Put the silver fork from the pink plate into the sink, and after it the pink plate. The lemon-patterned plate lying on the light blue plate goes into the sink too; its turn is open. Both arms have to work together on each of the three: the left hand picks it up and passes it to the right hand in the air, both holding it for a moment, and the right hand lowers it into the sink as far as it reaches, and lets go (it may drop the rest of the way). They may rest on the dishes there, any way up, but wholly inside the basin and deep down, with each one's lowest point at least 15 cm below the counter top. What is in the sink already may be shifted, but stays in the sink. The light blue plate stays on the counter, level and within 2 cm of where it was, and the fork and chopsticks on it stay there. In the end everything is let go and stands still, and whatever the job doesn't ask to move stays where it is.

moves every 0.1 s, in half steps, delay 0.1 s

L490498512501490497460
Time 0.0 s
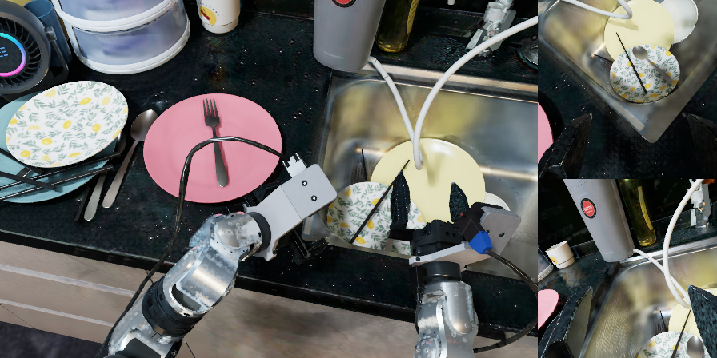C556 R556626339505488599595531499078e539633249 L518639332563557553549523416078e465635288

L480496522503482492460
L463490542503464485472
L451484557506452481491
L444478565508446480500
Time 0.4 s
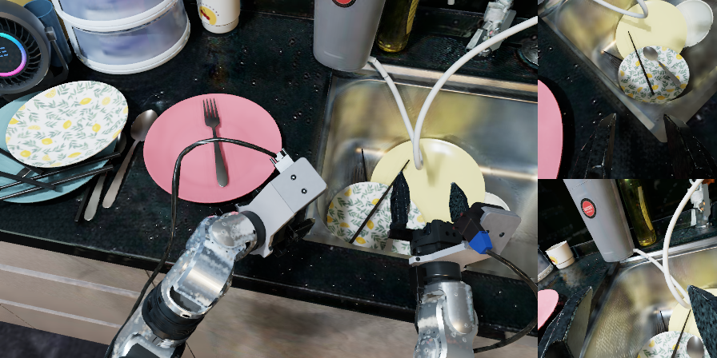C556 R556626339505488599595531499078e539633249 L514638336559553560561520423039e467637286

L440484563506446481500
L438488559503444485500
L438490555500444487500
L443492546494446489500
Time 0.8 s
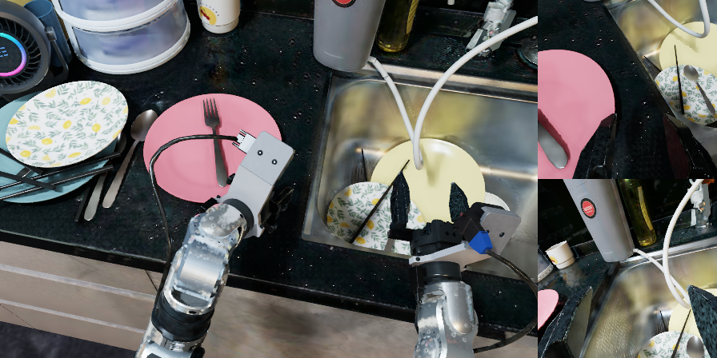C556 R556626339505488599595531499078e539633249 L505636346542546578584512447038e473638284

L441496542489446492500
L445500533484448495500
L446506526478450496500
L446508522474450498500
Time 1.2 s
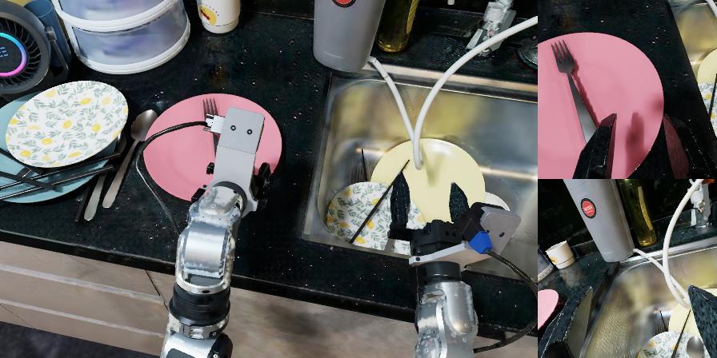C556 R556626339505488599595531499078e539633249 L495635354519550584597503477038e481634285

L449512520472450499500
L455510517475456500500
L458508515478460500500
L468502512484470504500
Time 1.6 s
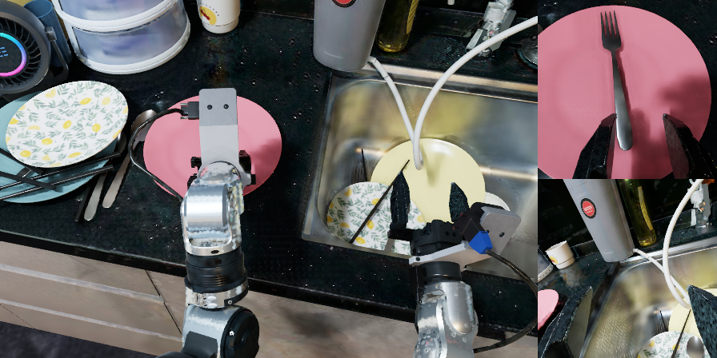C556 R556626339505488599595531499078e539633249 L486637357496564577600498506038e488626288

L480500510488480504500
L492496506496490505500
L500488504e511484499
L503480505505500504500
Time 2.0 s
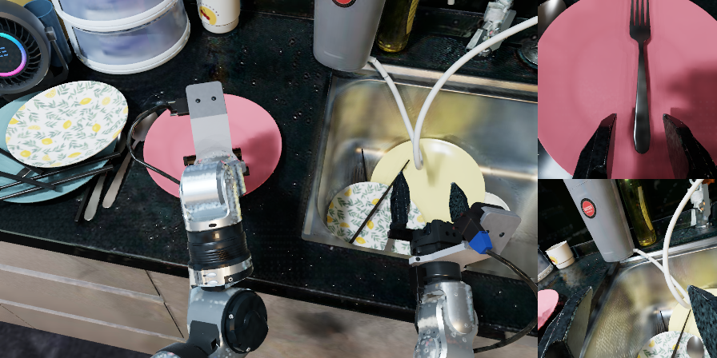C556 R556626339505488599595531499078e539633249 L482640358487571569598499519038e490620290

L504478507507502505500
L505478506507502505500
L505478506507502505500
L505482504506502503500
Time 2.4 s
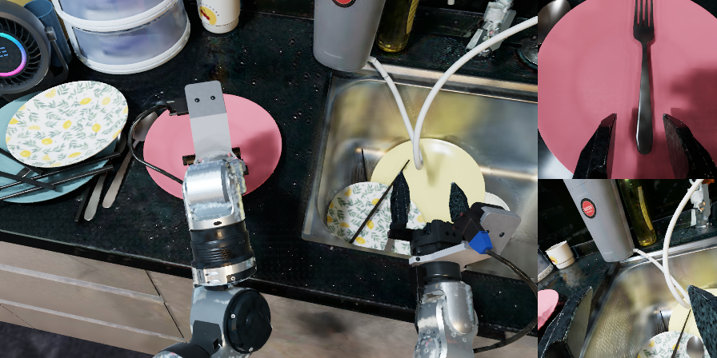C556 R556626339505488599595531499078e539633249 L481639358486571570598500520038e491619290

L505488504
L502492504
hold
hold
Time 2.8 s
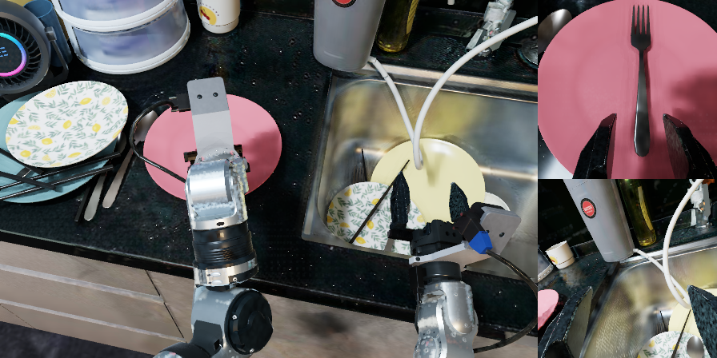C556 R556626339505488599595531499078e539633249 L482638359485569571598501519038e491619290

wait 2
L501508502
L503514505
L505528509
L506542508
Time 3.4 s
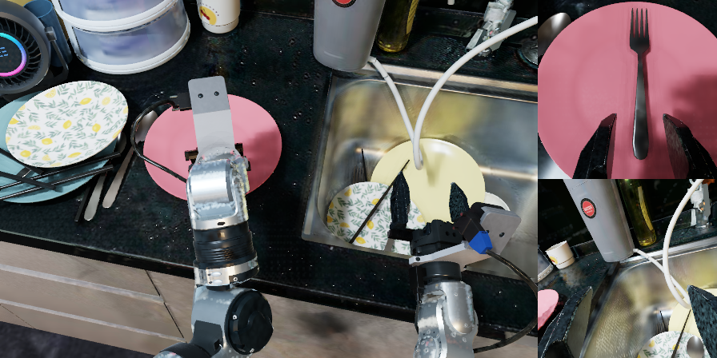C556 R556626339505488599595531499078e539633249 L482638360485568572598501519038e491619289

L505544506
L505540506
L504534503
L503530501
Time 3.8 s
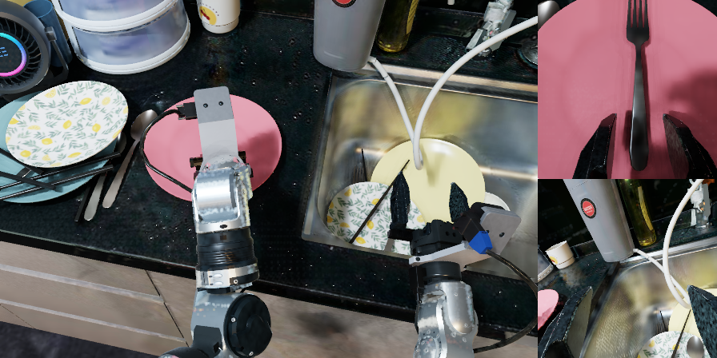C556 R556626339505488599595531499078e539633249 L483644361485568572598501519038e491622289

L502522499
L501518497
L503514496496500497463
L503510496496500497463
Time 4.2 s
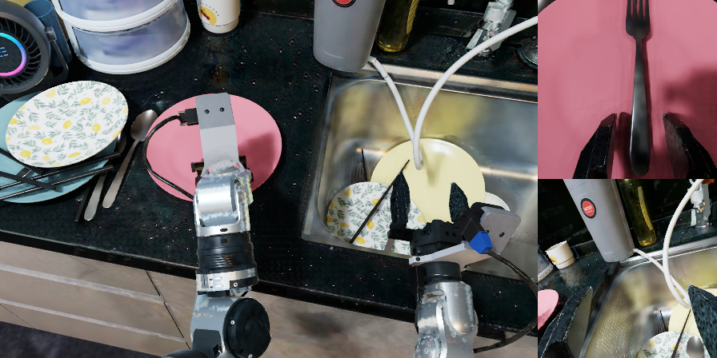C556 R556626339505488599595531499078e539633249 L483647361485568572598501519031e491623288

L502508499499500498477
L502506499499500498488
L502506499499500498488
L501506497499500498488
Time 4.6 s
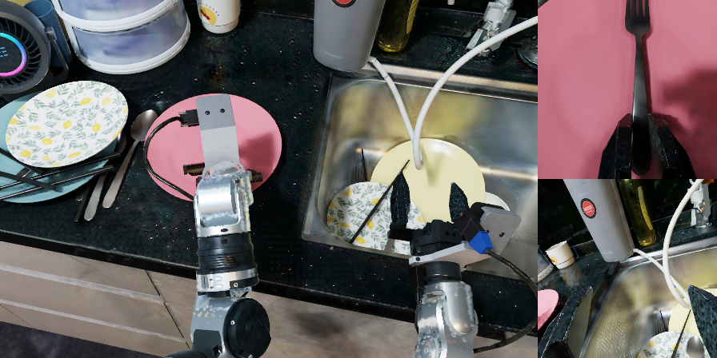C556 R556626339505488599595531499078e539633249 L483647361485568572598501519014e491623288

L499506498
L499506498
L499506498
L499504498
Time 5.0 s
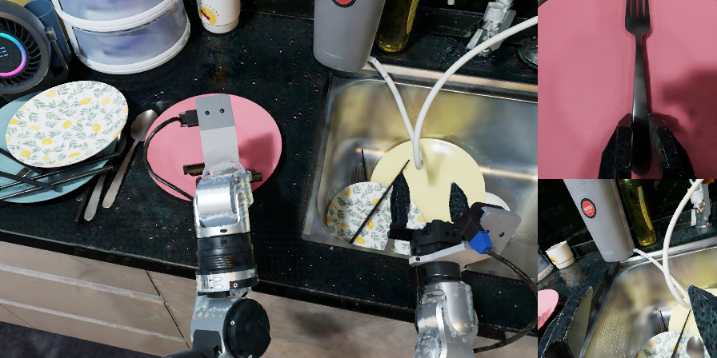C556 R556626339505488599595531499078e539633249 L483647361486568572598500519014e491623288

L499504498
L499504498
L501504497
L499504498
L499504498
L501504497
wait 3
R496498497496494509462 L502492499504510500490
R490494494492488515462 L504482500509518500490
R480486488486480530476 L505460502518532500490
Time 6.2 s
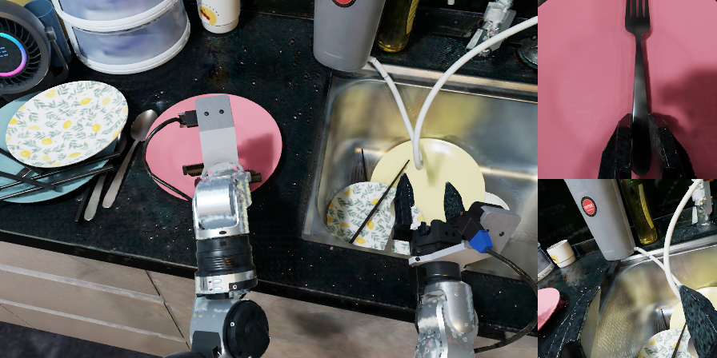C556 R555627339503490599595533500055e540633249 L483647361488567573599500516014e489625288

R477480483482474539494 L508438507529540499490
R472480481478468545500 L515422508538546498490
R470478482478466548500 L524412508541550497490
R466476482479466547500 L539418498536554495490
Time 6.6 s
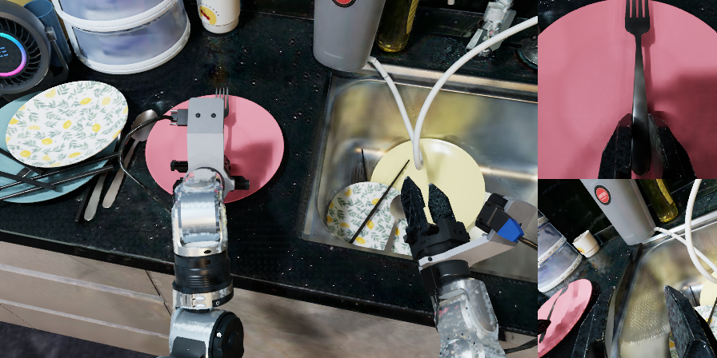C556 R552624336490500599584553509040e542632249 L483642360505559581600499494014e482631288

R467476479479466547500 L545426488532554492490
R468478478478466548500 L554438474527554491490
R468478478478466548500 L556446464524556490490
R471482479478470545500 L563454451520556490490
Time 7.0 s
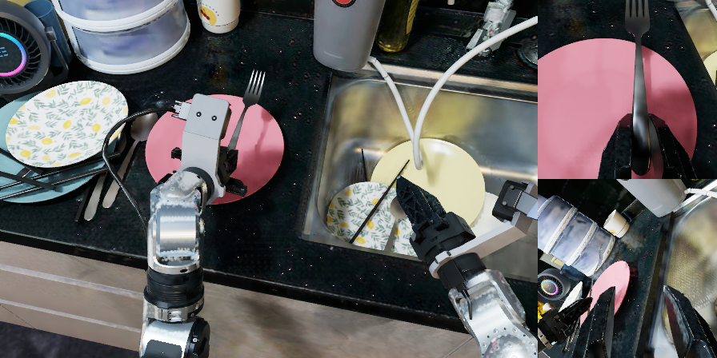C556 R546620333470508595565575514040e545627251 L490634357533547582593499463014e473635287

R474484480481472541500 L568458444517558489490
R478484484488478533500 L572462440517558489490
R485484488491484525500 L569466437515556490490
R492488493497490515500 L569466437515556490490
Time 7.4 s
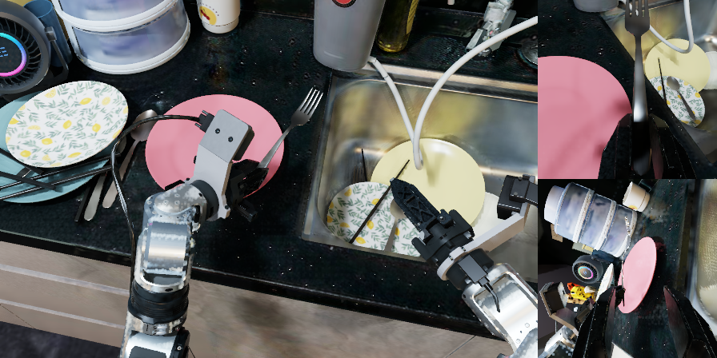C556 R542619331454510588545588513040e548623254 L502632346562541567574497433014e467637286

R498488496500494509500 L566466436515556490490
R501490497 L560468442515552490490e503504496
R497488499 L554470447514546488490e506502499
R497488499 L536474465513532491490
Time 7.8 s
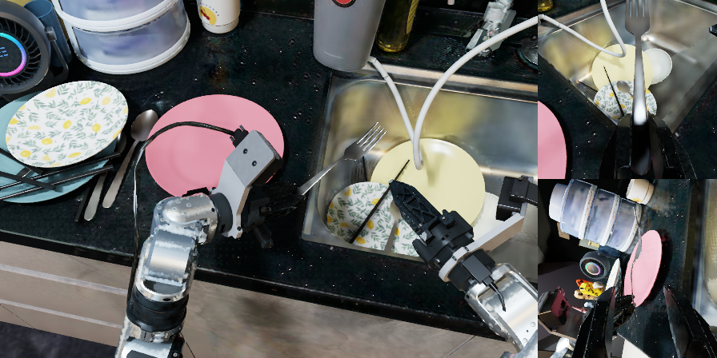C556 R541619330452510587541591512040e548621254 L515629334583535543547496412014e466638285

R497488499 L523480479511524494490
R499492498 L512482489509514495490
R500494500 L503482501507504496490
L497480506507500496490
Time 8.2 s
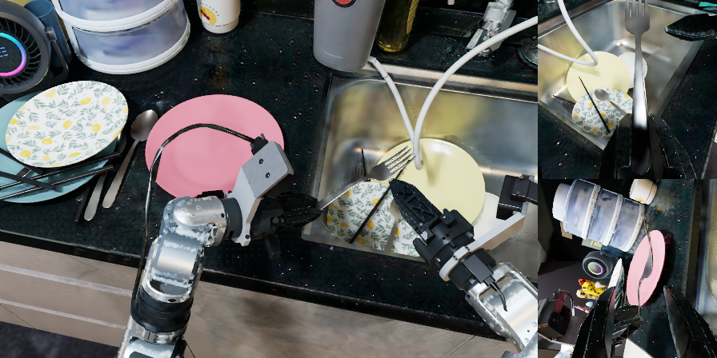C556 R541618330451509587540591514040e548621254 L519629329589533532534498406014e466638285

L497480506506500495490
L495480507506498495490
L496480509506498495490
L497482506507498496490
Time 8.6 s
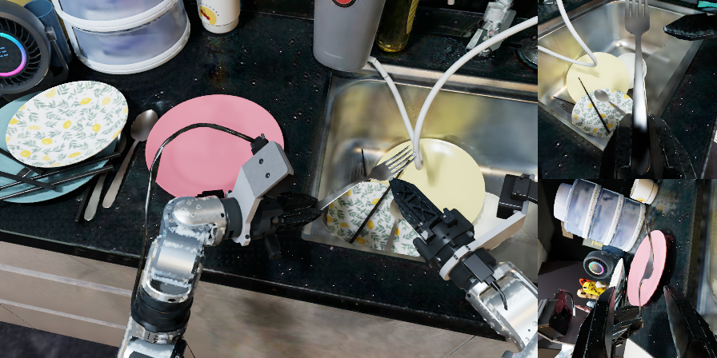C556 R541617330451508587540591514040e549621255 L519628330589532532534498406014e466638285

L497488504
L499494503
L499496503
hold
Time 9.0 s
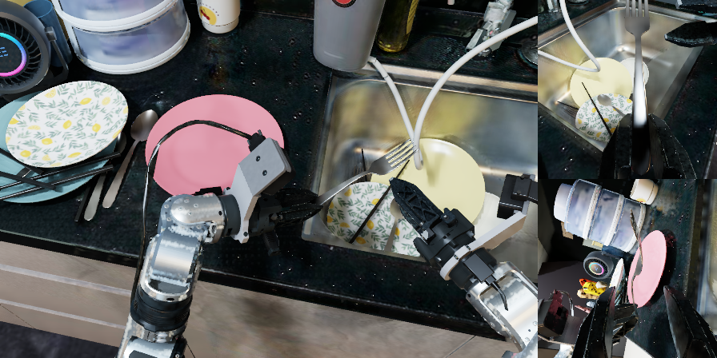C556 R541617330451508587540591514040e549621255 L519626330590530533534500406014e466638285

hold
hold
R493502513
R484502526
R478506543
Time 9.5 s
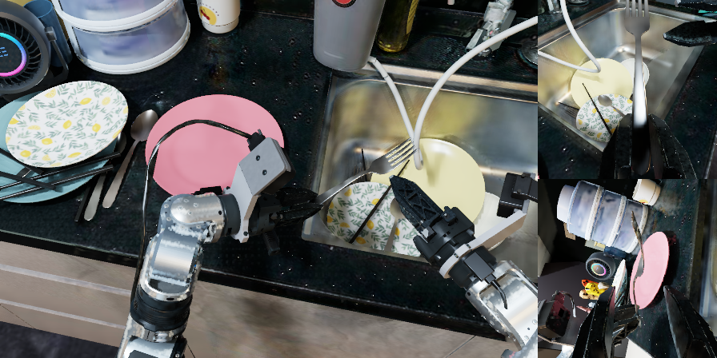C556 R541616331451507587539591515040e548620255 L519626330590530533534500406014e466638285

R473512552
R477516546
R485520535
R494516519496502497460
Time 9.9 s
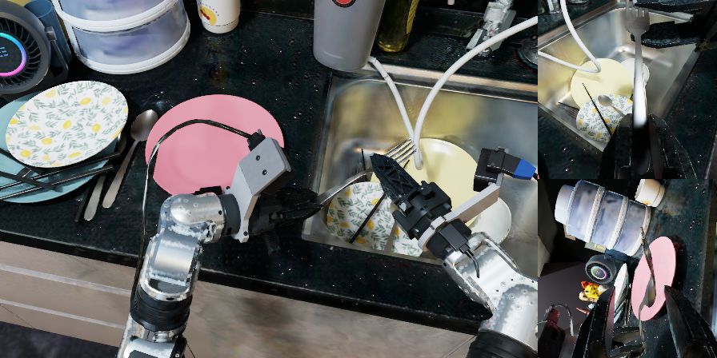C556 R536616339450507586539591515040e548614259 L519626330590530533534500406014e466638285

R499514507498502496460
R501508502499502498475
R500502500501500497495
R501504502498500496495
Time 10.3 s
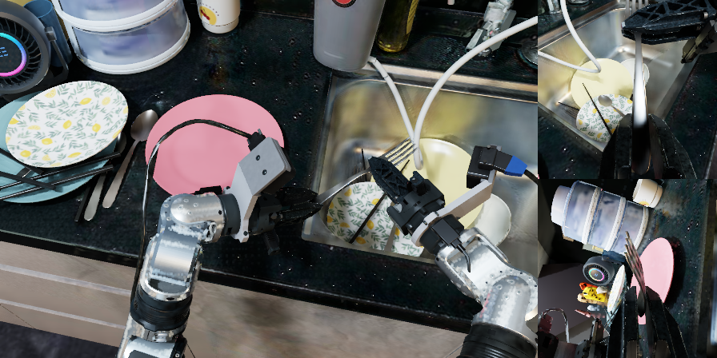C556 R535618340451507587539591515006e547612260 L519626330590530533534500406014e466638285

R501504502499500498495
R503504501
R503504501
hold
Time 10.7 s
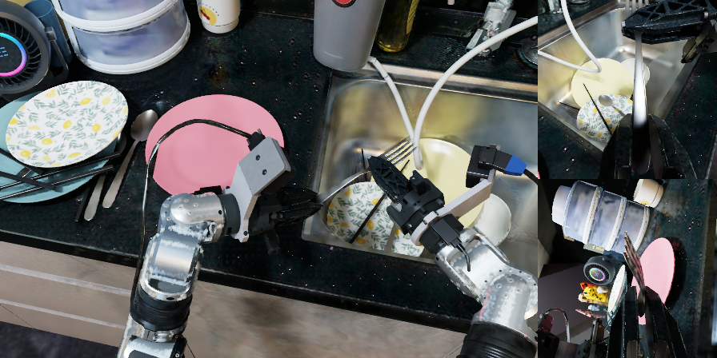C556 R535617341450507586538591515005e547612260 L519626330589530533535500406014e466638285

hold
L500500500500500500528
L500500500500500500528
L500500500500500500521
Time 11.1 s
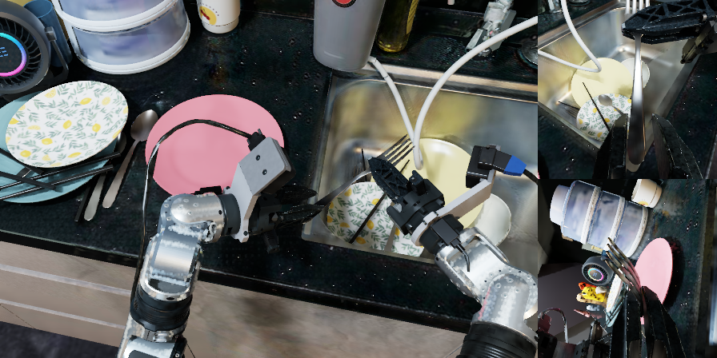C556 R535618341451508587540591514003e547612260 L519626330589530533535500406028e466638285

R496492497
R496494497
R497492499
R496496500
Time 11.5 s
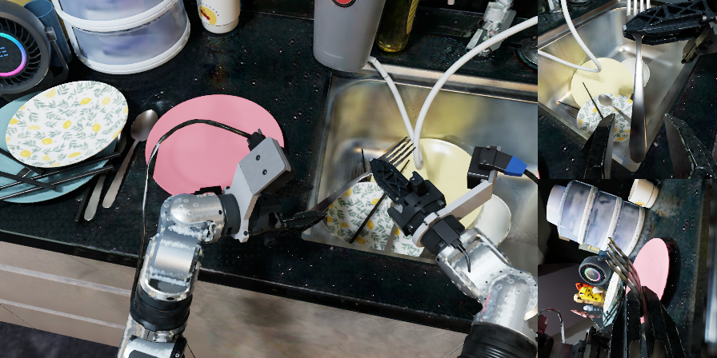C556 R536619341451509587541590514003e547612260 L519626330589530533535500406040e466638285

R511502499497506495497 L483488493
R529504499494512485497 L466476486
R555506496489522474497 L440478489510500511491
R571512494484528465497 L428488492520502521491
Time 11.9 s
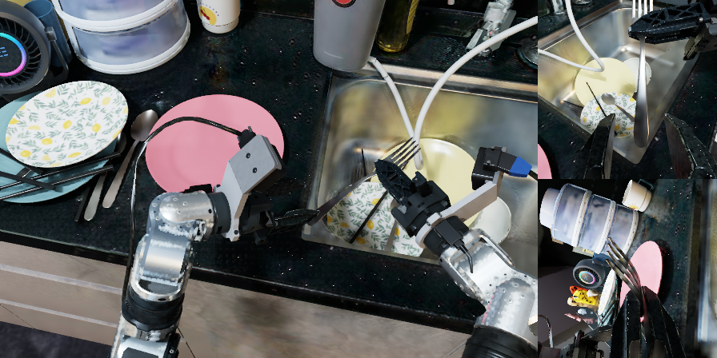C556 R538619340456514589546589509003e548613259 L515624330589531534535502406039e463637286

R584514492482532462497 L421506505532502535494
R587516493480534458497 L427516511540504542500
R582528493480534457497 L427524516545504547500
R579538492480534457497 L424522519547502547500
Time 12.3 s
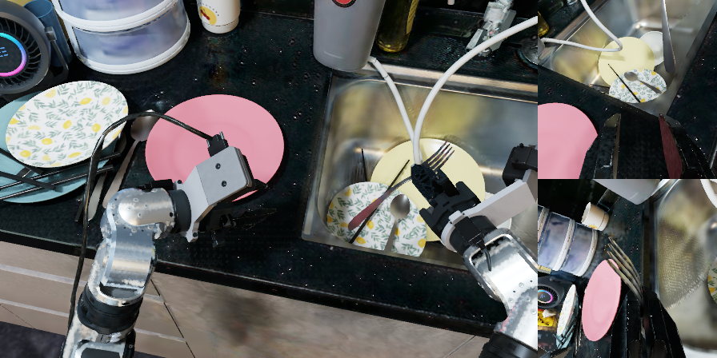C556 R552621339477530592563577491003e549615258 L501625330581543539530527408032e451634285

R571552494480534458497 L422520523549500547500
R563560496480534458497 L421518526550500548500
R552576500481532460497 L417520527552500547500
R546584501483530459497 L415520531553498549500
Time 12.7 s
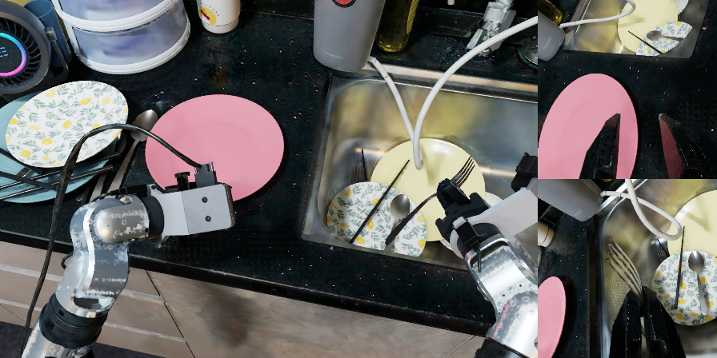C556 R563631339503543590575559470003e547617257 L489631333568553550515558420032e440634278

R538584500484528461497 L414524529553498549500
R533580499484526465497 L414522529553498549500
R524562499487520471497 L419520526548500545500
R521550498490514476497 L425516525545500542500
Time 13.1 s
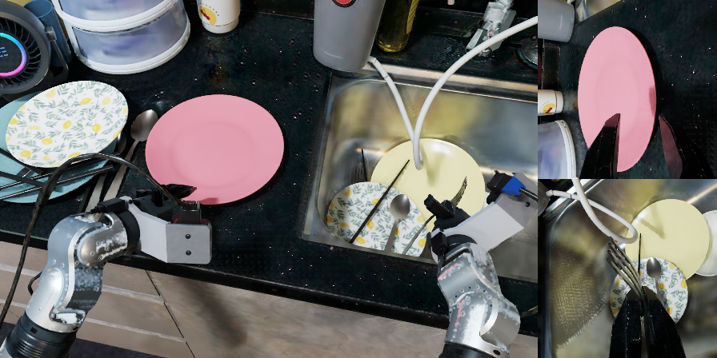C556 R568644339524548584578542454003e544621257 L475637337553553565494580440032e433633270

R516528496493508483497 L441512522535498533500
R508514498494504489497 L454508515526498525500
R502504499496500493497 L469502509516498514500
R501504497497500495497 L479500507508496507500
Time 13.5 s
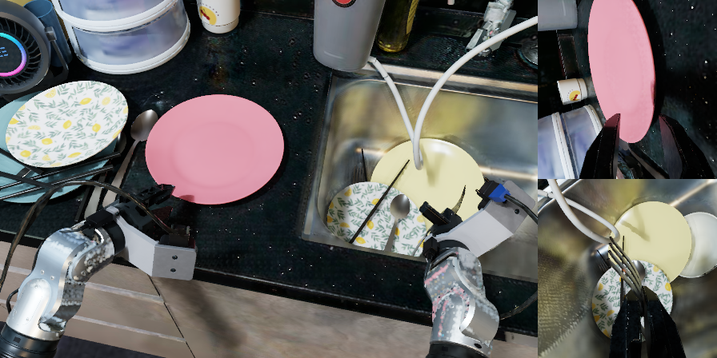C556 R570649339531548582578536449003e543621257 L467639340545549575478587456032e430633266

R501504497497500495497 L484496504504496503500
R501502497497500495497 L486498503
R501504497 L486498503
L486498503
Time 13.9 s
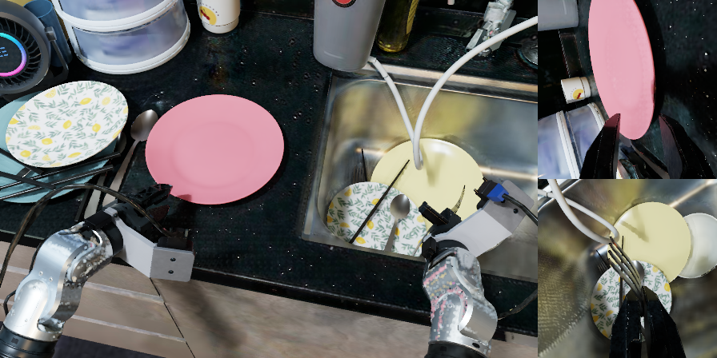C556 R570648339532548582579535449003e543621257 L466639340544548576476588458032e430632265

R502504499 L489500501
R502504499 L494498501
R501504497
hold
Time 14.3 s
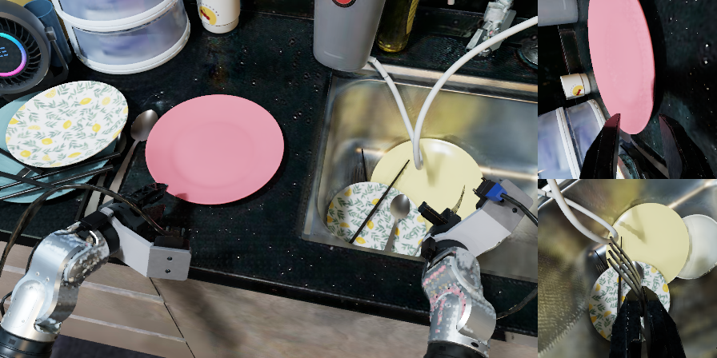C556 R570649339533548581579533449003e543621257 L465639340543548576477588458032e430632265

hold
hold
hold
R500502500498500501539 L501506502
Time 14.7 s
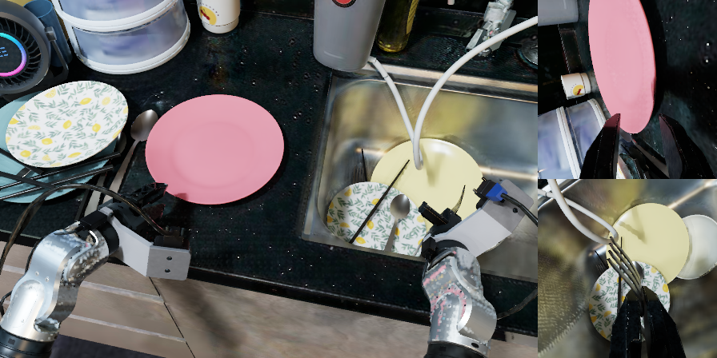C556 R570648339533548582579533449003e543621257 L465639340543548577477588458032e430632265

R500502500498500501539 L502512504
R501496502503500501528 L505520509
R503488505504500500509 L508528511
R498470501513498507500 L509530513
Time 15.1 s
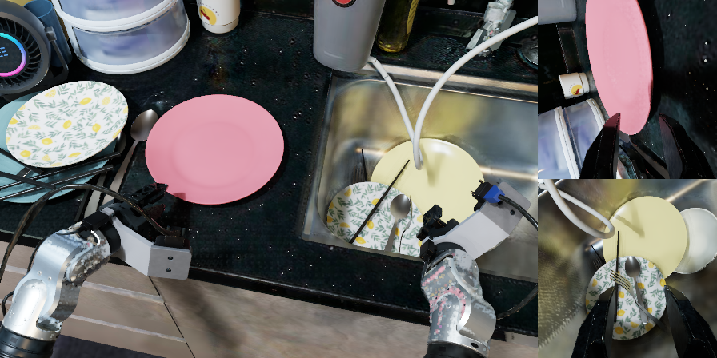C556 R570650338532550580579533448040e543622257 L465641341543548577477588458032e430632265

R495458496519496515500 L508530511
R487430489533490528500 L510520515
R481410485542486537500 L513516516
R476406476545482542500 L514510518
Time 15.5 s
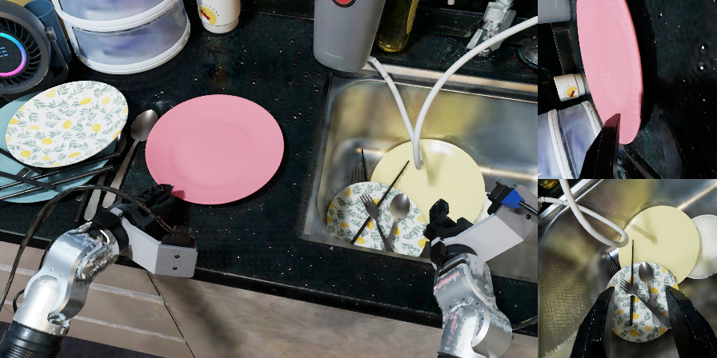C556 R569643337526543587577546455041e543625254 L466645344543548577477588458032e431633267

R474412471542478546500 L514508518
R469428462536470547500 L514506518
R463444456532464549500 L514504518
R461460455525462543500 L513504516
